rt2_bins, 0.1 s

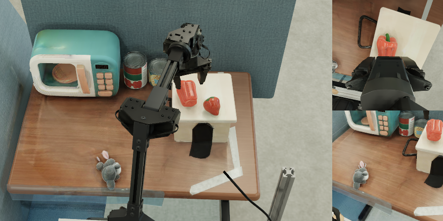R 367 -91 177, 2 -2 -100, 34 -94 3, 46. Camera -504 -103 1129, 63 5 -77, 8 -100 0

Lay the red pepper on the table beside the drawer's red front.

0 128 128 124 128 128 128 0
